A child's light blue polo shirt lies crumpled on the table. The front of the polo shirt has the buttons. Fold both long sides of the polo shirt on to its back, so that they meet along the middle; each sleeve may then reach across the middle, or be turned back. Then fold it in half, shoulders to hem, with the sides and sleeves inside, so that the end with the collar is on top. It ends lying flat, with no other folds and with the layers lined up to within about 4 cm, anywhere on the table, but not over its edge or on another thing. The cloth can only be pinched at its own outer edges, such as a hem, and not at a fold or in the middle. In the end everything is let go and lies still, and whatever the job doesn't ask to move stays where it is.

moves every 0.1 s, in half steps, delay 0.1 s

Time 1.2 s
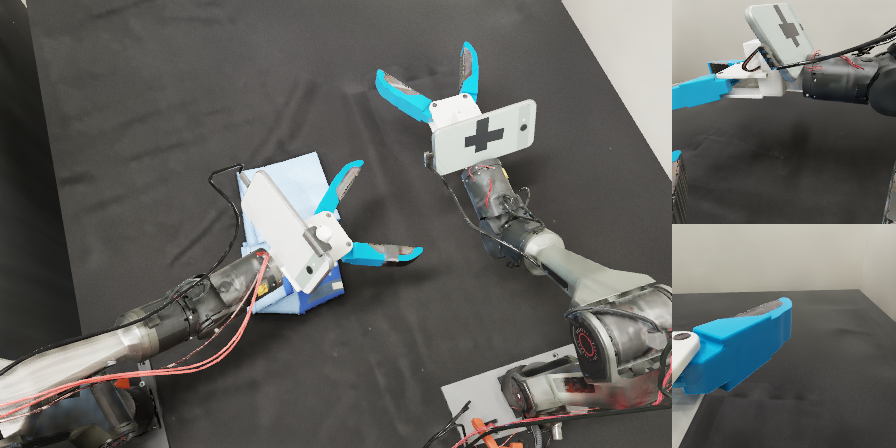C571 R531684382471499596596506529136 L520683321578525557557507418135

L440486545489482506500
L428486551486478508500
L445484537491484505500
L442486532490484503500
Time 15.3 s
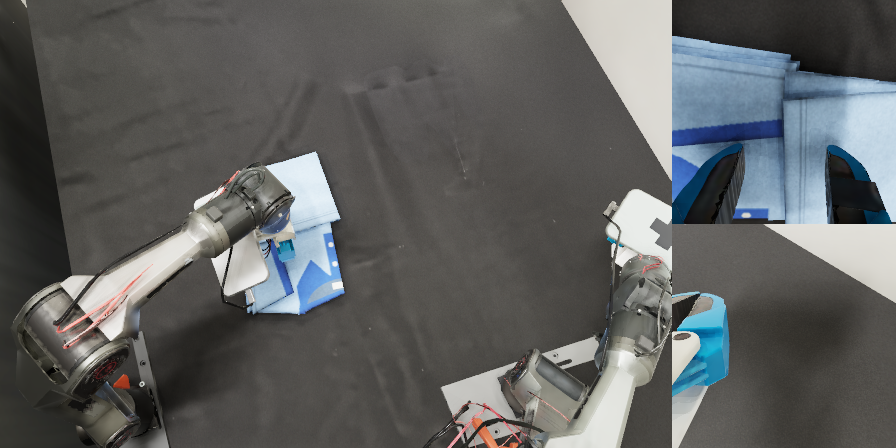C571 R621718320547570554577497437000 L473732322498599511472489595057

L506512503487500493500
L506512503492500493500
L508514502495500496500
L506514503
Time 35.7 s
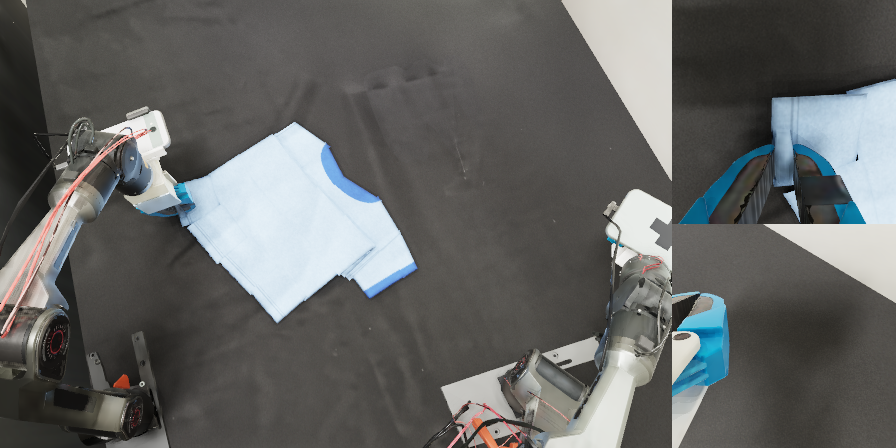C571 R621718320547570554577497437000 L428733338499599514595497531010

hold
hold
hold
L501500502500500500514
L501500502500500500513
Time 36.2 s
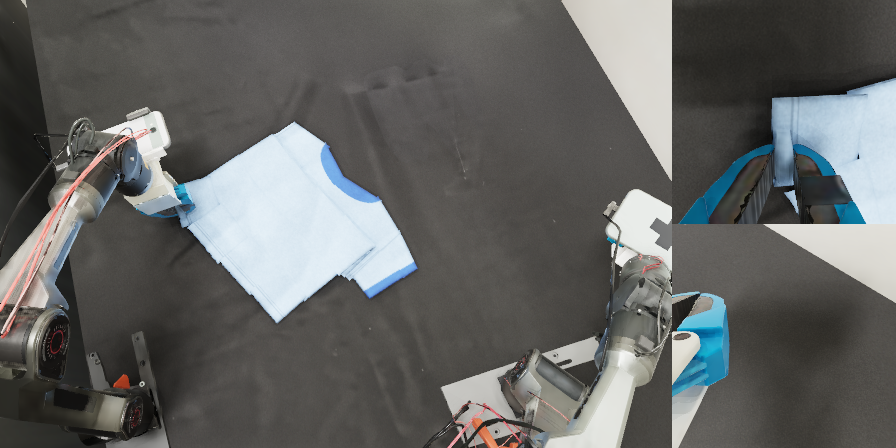C571 R621718320547570554577497437000 L428733337499599514595497531013

L501500502500500500508
hold
hold
hold
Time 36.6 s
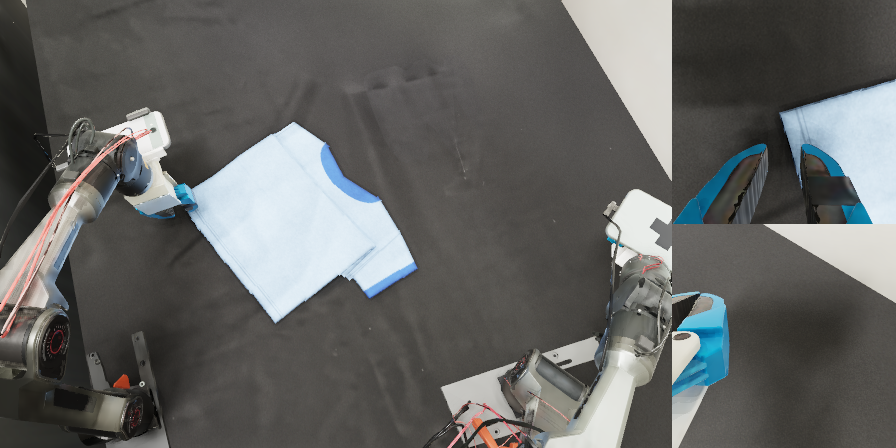C571 R621718320547570554577497437000 L428734337499599514595497531023

L501498502502500499523
L501498502502500499523
L501498502502500499511
hold
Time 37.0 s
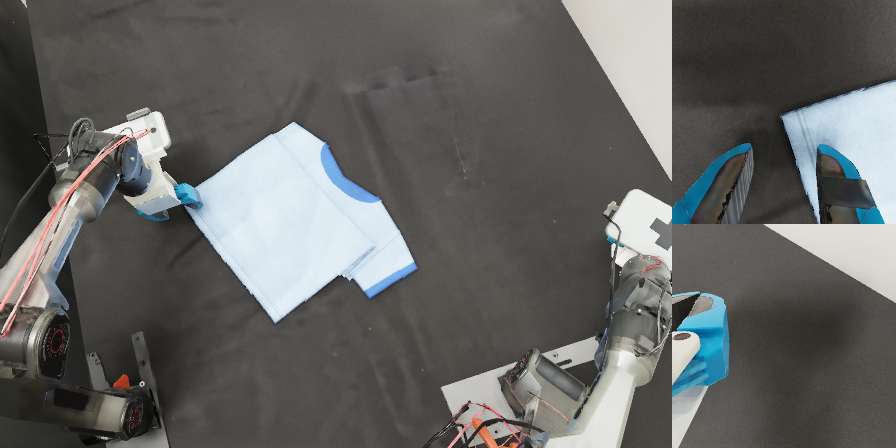C571 R621718320547570554577497437000 L428734337499599514595497531045

hold
hold
L501492502507500505511
L499486503512498509511
L498478505521496513506
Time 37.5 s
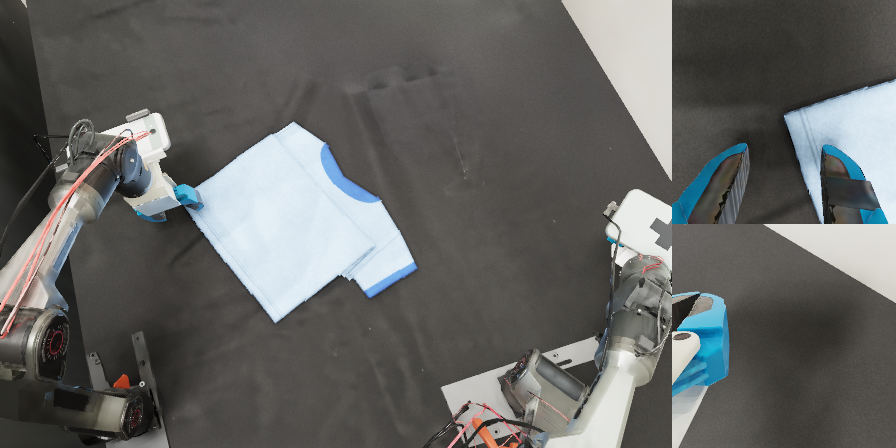C571 R621718320547570554577497437000 L427734337497599514595498531053

L501474506524496514500
L502476508524496514500
L500476509522496515500
L500476509524496514500
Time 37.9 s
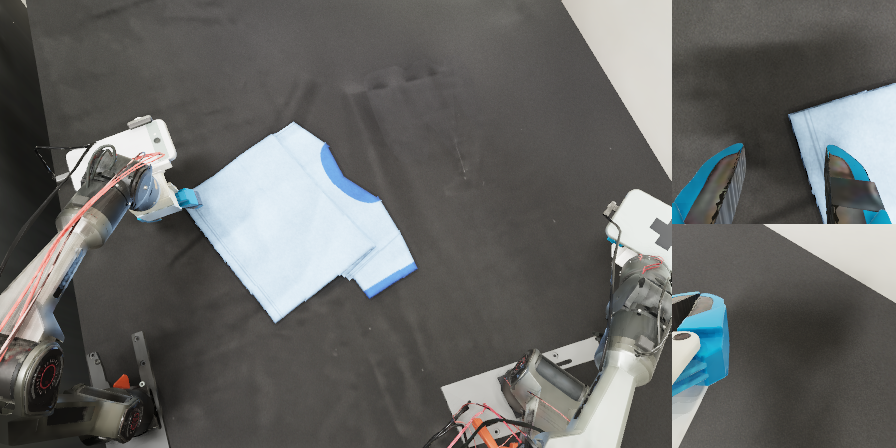C571 R621718320547570554577497437000 L426731337489596525594503533056

L500474509524496514500
L502478508519496510500
L504484507513498507500
L504488507508500502500
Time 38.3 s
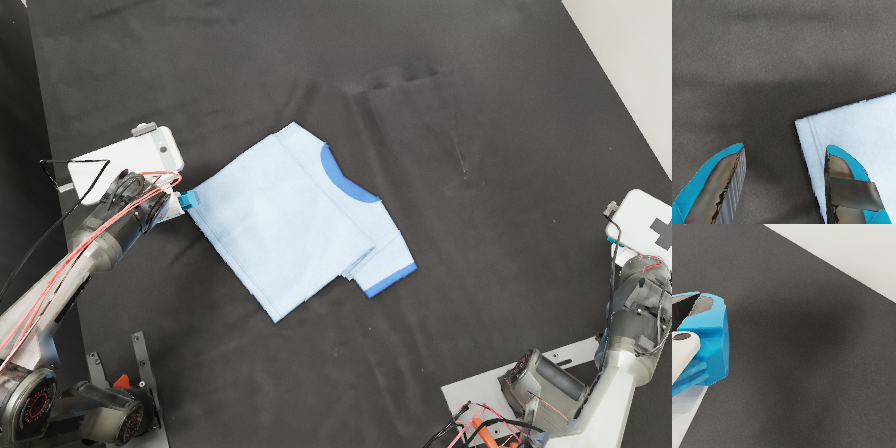C571 R621718320547570554577497437000 L426728337481592534593507535056

L506492506
L506494506
L507494505
L505494504
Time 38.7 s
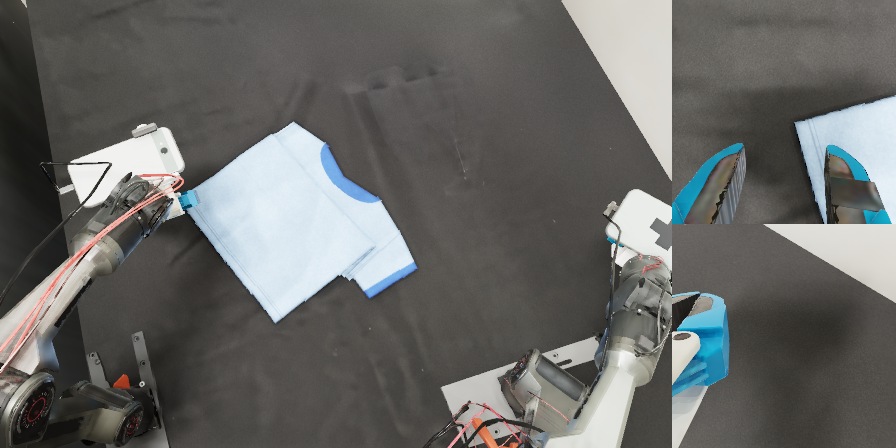C571 R621718320547570554577497437000 L426727337480591535593507536056

L504496503
hold
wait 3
L506498499497488499500
L511496496497476499500
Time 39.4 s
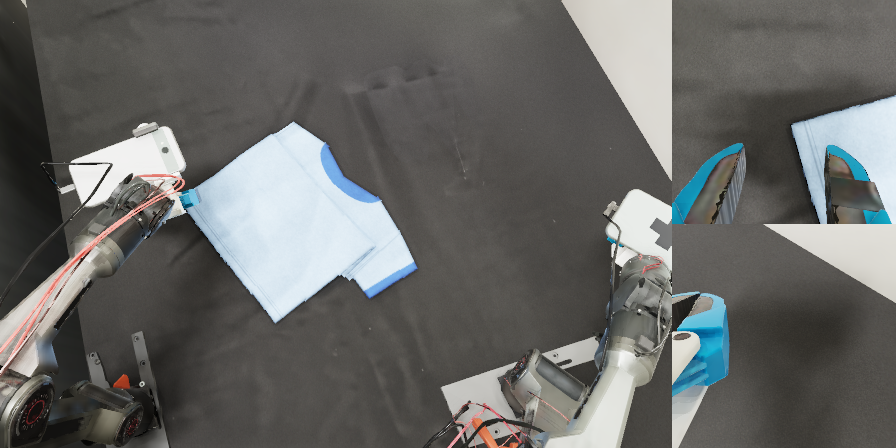C571 R621718320547570554577497437000 L427727338480591536593506536056

L513494495497468499500
L511496494498464501500
L503500494496474502500
L503498494496474502500
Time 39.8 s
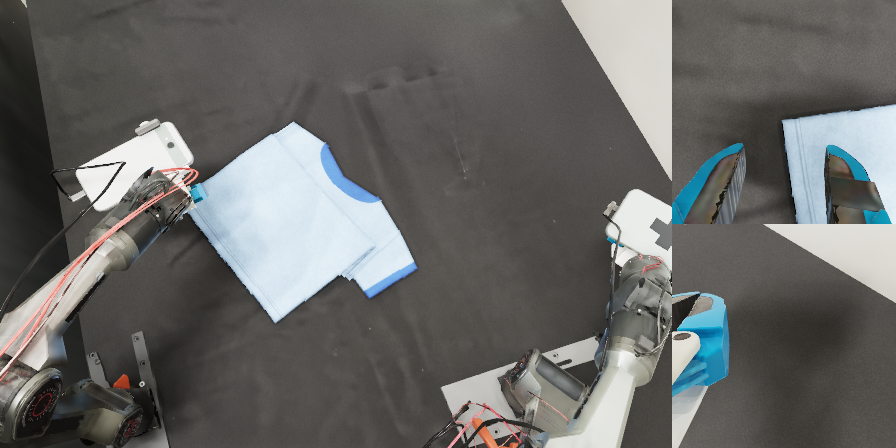C571 R621718320547570554577497437000 L430725338476591534587504549056

L503496494497470504500
L502498495499476503500
L497500495499486503500
L495502496497494504500
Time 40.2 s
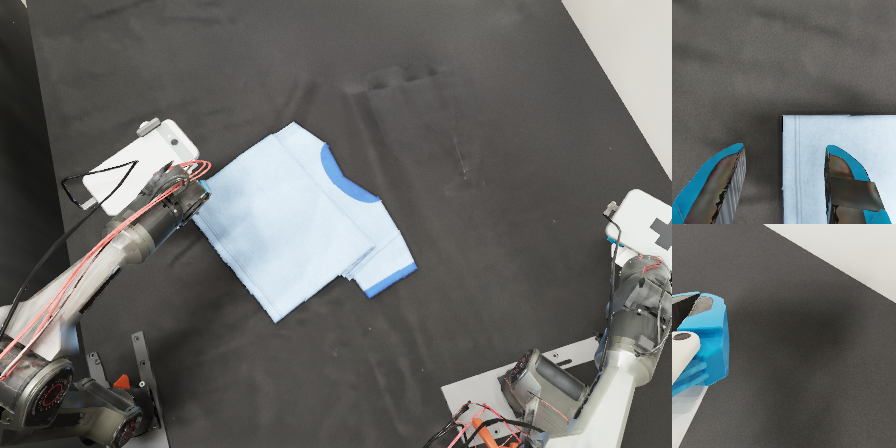C571 R621718320547570554577497437000 L431724337472591531580504560056

L494504497
L495504498
L495502498
L497502499
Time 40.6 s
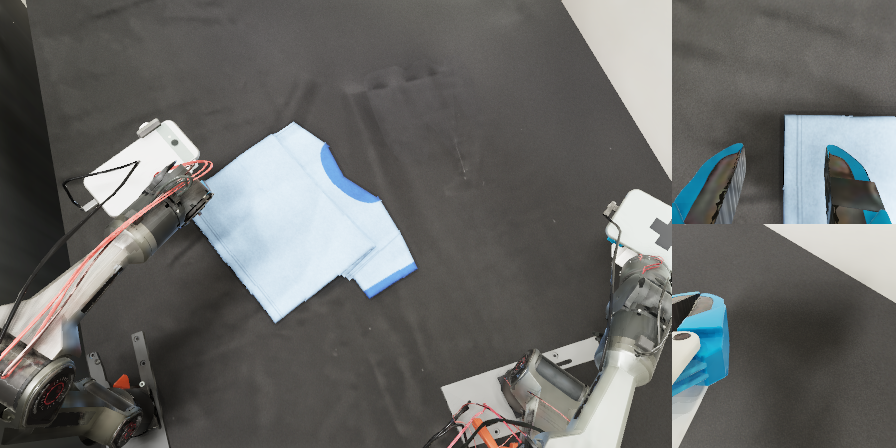C571 R621718320547570554577497437000 L431725337471591530579505561056

hold
hold
hold
hold
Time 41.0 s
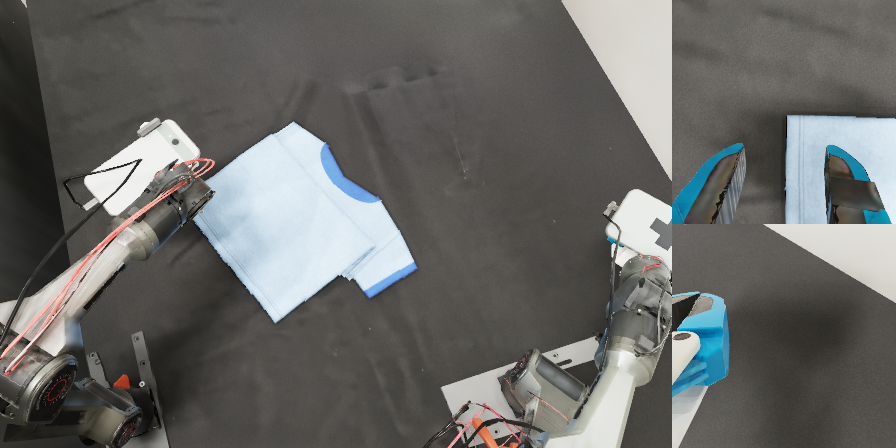C571 R621718320547570554577497437000 L430725337470591529579507561056

hold
L500506500
L501512502
L503516501
L504520503
L504524500
L505524502
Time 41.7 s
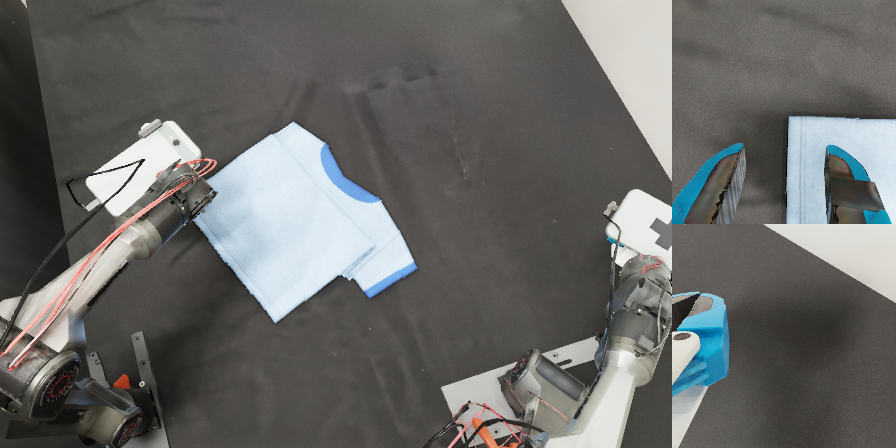C571 R621718320547570554577497437000 L430726337469591529578507562056

L505524502
L505524502
L504520500
L504520498
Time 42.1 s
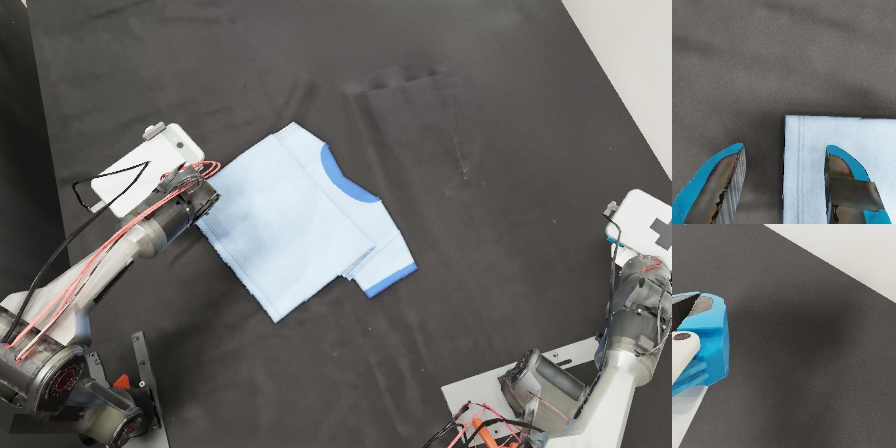C571 R621718320547570554577497437000 L430729337469591529578507562056

L504520498
L504524500
L504524500
L504520500
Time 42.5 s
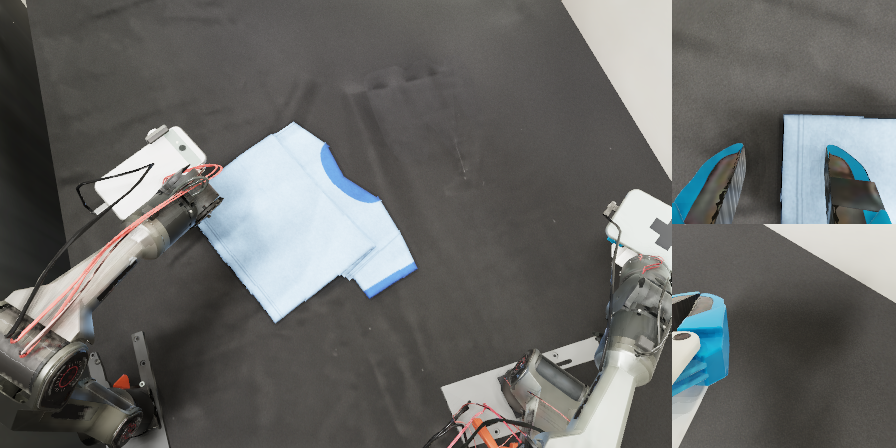C571 R621718320547570554577497437000 L430731337469590529578507562056

L502520499
L502522499
L501522497
L501522497
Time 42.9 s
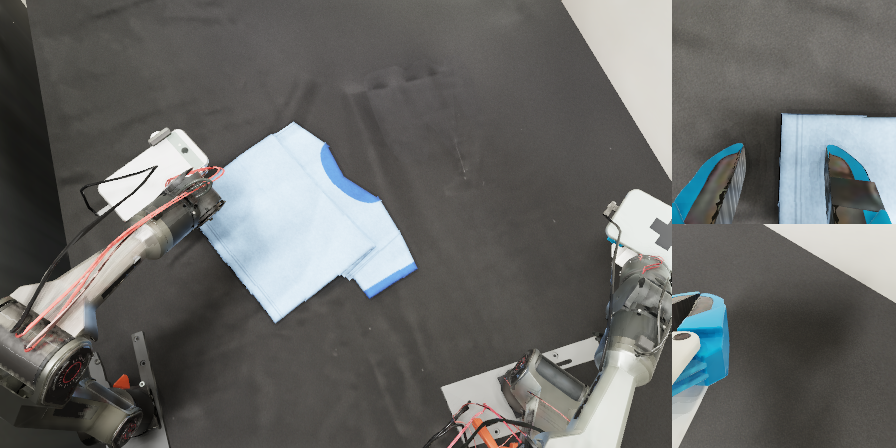C571 R621718320547570554577497437000 L431734337469590529578507562056

L501524497
L501522497
L503524496
L501526497
